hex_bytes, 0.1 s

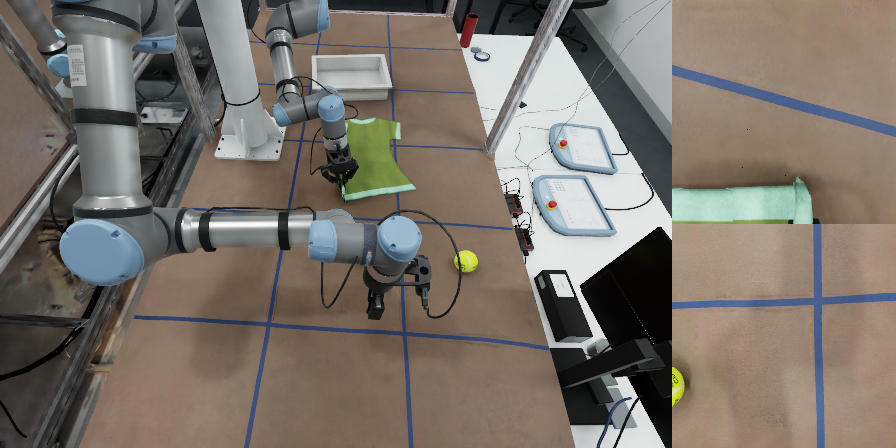R 90 801 352, -8 99 7, -7 7 -100, 88. L 27 930 827, 12 98 -14, -97 9 -22, 12. Camera 994, 0 82 58, 100 -1 0

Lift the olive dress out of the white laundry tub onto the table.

800800800800800800000800800800800800800FF4
